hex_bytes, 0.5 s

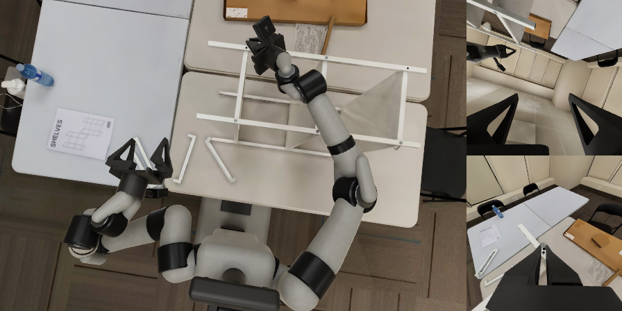R 46 752 388, -59 48 65, 75 3 66, 8. L -202 636 84, 16 37 91, -94 33 3, 89. Camera 1309, 0 100 9, 100 0 0

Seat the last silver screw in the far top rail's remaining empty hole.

7AC7CD83C8108327FAFB7800800800800800800022
